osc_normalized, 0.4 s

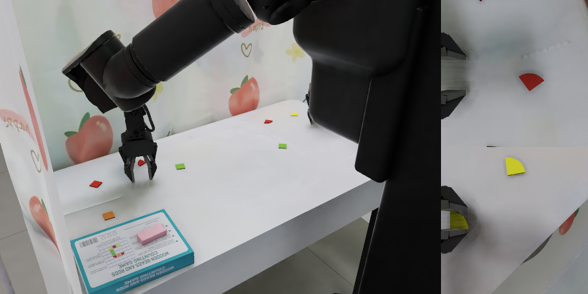R 360 -348 26, 1 1 -100, -71 -70 -2, 23. L 412 274 27, 0 0 -100, -35 -94 0, 39. Camera -466 644 674, 69 -50 -52, -59 -81 0

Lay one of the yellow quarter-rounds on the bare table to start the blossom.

[-0.007, 0.030, 0.019, -0.011, 0.012, 0.079, 0.64, 0.000, 0.000, 0.000, 0.000, 0.000, 0.000, 0.27]
